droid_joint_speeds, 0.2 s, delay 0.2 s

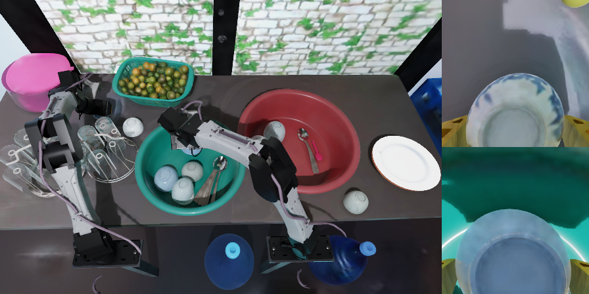R joints 52 125 107 -52 22 44, 361 46 100, 49 2 -87, 7 -100 1, 82. L joints 17 140 116 -38 12 21, 564 444 33, 50 -6 -87, -12 -99 0, 67. Camera -130 -28 891, 50 -3 -86, -3 -100 2

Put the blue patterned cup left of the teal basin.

[0.01, 0.11, -0.31, 0.35, 0.04, 0.05, 0.41, 0.00, 0.00, -0.02, 0.01, 0.00, 0.00, 0.12]
